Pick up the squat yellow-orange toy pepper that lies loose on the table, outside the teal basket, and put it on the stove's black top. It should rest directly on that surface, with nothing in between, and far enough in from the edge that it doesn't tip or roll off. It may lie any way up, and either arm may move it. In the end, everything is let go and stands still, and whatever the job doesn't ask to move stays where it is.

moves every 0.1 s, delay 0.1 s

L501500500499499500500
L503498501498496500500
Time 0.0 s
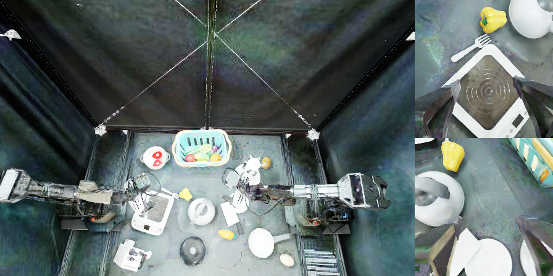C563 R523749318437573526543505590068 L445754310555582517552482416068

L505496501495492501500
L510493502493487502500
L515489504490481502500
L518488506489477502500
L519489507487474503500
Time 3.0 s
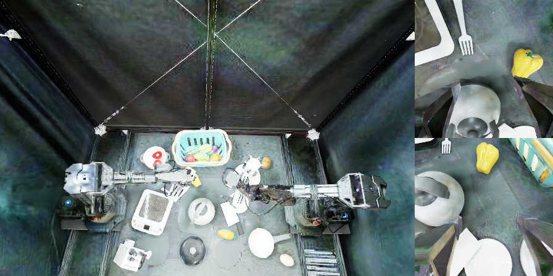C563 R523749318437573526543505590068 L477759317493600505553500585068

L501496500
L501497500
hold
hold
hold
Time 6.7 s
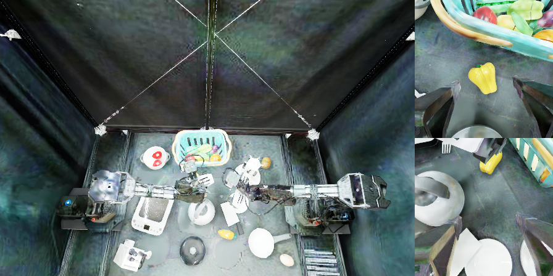C563 R523749318437573526543505590068 L488758334487580558594490534068

L499502499
hold
hold
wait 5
L500518506
L496549516
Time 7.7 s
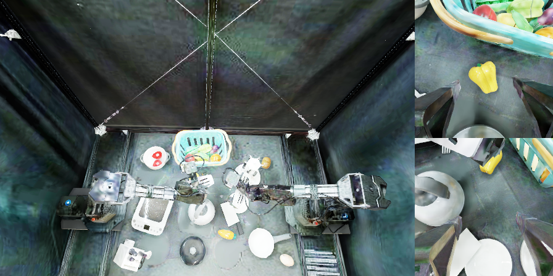C563 R523749318437573526543505590068 L488759333488580559594491532068

L493560520
L492541516
L495516510
L498504504
L499501503
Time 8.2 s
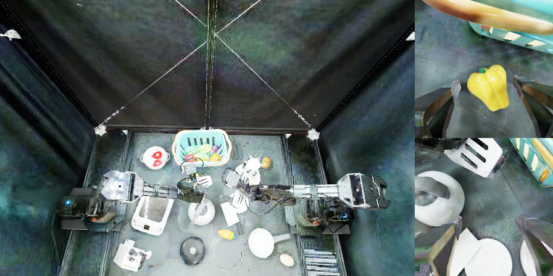C563 R523749318437573526543505590068 L487775337488580559595491531068

L498501502
L498501503
L499501503
L499500503
L500500502
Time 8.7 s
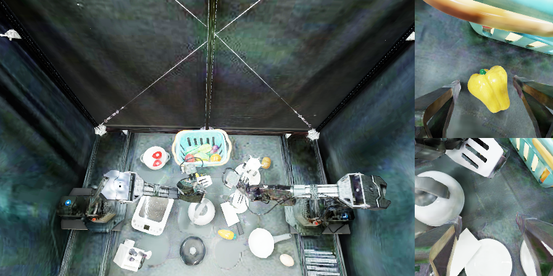C563 R523749318437573526543505590068 L487775338488580559594491532068

hold
hold
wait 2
L500499500500500500460
L500499500500500500460
L500500500500500500460
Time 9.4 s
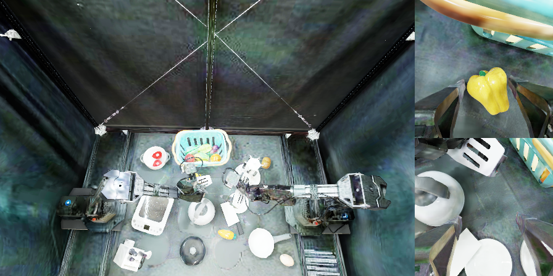C563 R523749318437573526543505590068 L487775338487580559594491532053

L500500500500500500460
L500499500500500500460
L501499499500500500460
L501486495
L501472491
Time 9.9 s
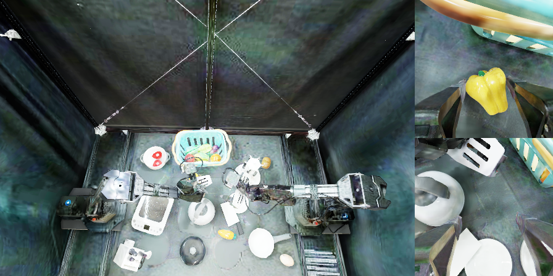C563 R523749318437573526543505590068 L486775338487580559594492533051

L497458481
L493448472
L494462476
L496480485
L498493494
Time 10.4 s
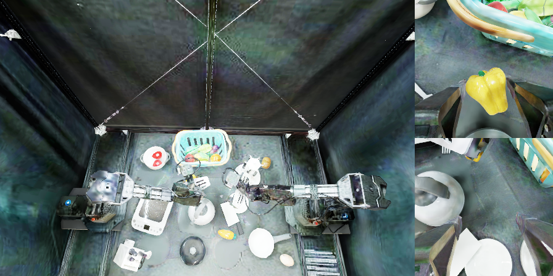C563 R523749318437573526543505590068 L484762332486580559594491534051

L499495496
L500495497
L500496498
L501497498
L500499498
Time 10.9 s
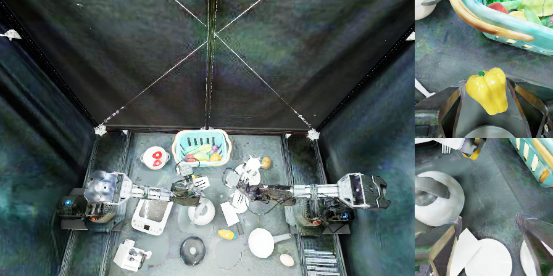C563 R523749318437573526543505590068 L483761331487580558594491533051

hold
hold
hold
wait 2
L487499492
L475496484
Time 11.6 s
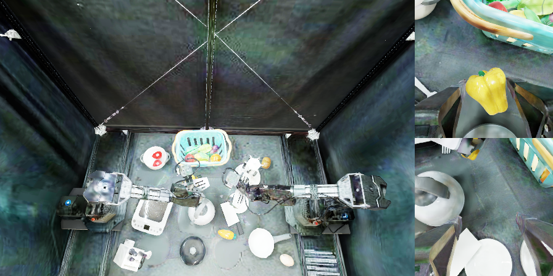C563 R523749318437573526543505590068 L483760331487580558594492533051

L478496484
L476497483
L471498483
L469498481
L468497479
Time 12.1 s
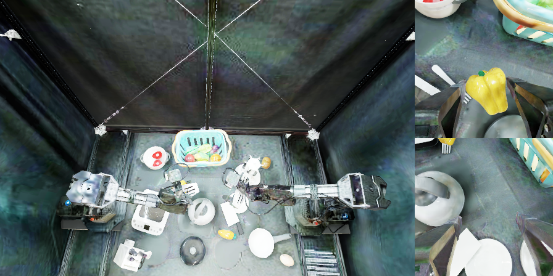C563 R523749318437573526543505590068 L471758323487580559594491532051

L466498479
L467498480
L466499480
L465500479
L467500480
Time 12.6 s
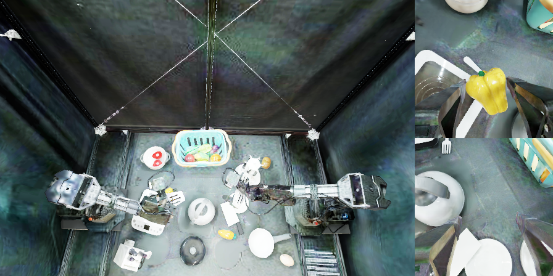C563 R523749318437573526543505590068 L457756314488580558594490532051

L468506482
L471512484
L475514486
L480512488
L486510493
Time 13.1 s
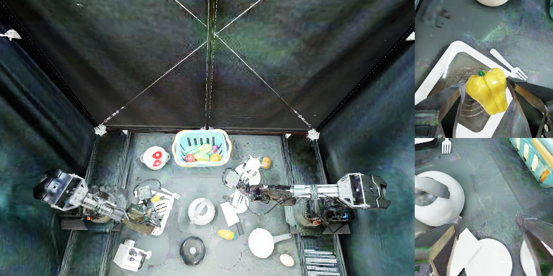C563 R523749318437573526543505590068 L445758306489580558594490532051

L491512496
L495513498
L495514498
L495514499
L495515499
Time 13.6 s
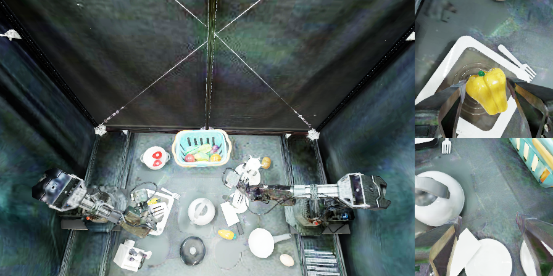C563 R523749318437573526543505590068 L442761304490581558594489532051

L496515499
L495515499
L496512500
L496509501
L497508501
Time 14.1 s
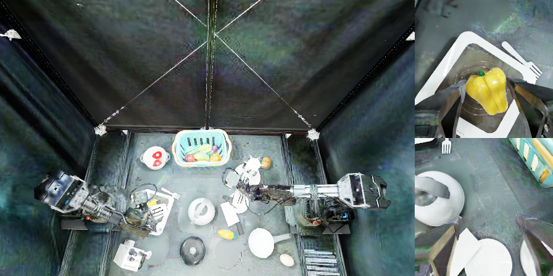C563 R523749318437573526543505590068 L441764304490581558594489532051

L498507501
L497506501
L498506501
L498505501
L499503501
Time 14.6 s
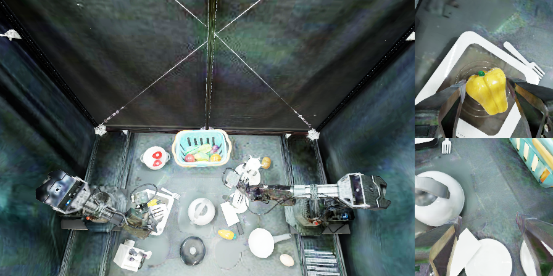C563 R523749318437573526543505590068 L441765304488580558594490532051

hold
hold
hold
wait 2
L500500500500499500519
L500500500500500500519
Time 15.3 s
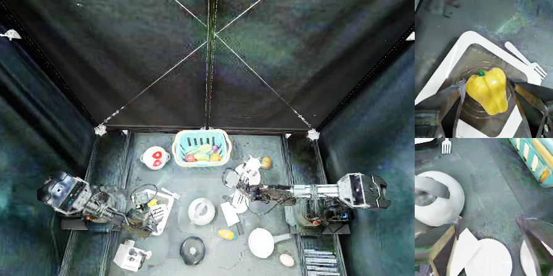C563 R523749318437573526543505590068 L441766304488580558594491532051

L501499500500500500516
hold
hold
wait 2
L499485499
L498470499
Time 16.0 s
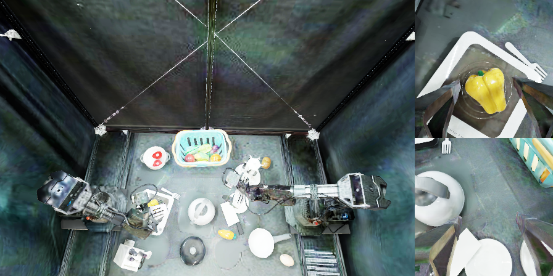C563 R523749318437573526543505590068 L440766304487580559594491533068

L498451498
L498440497
L499457496
L500479497
L502493497
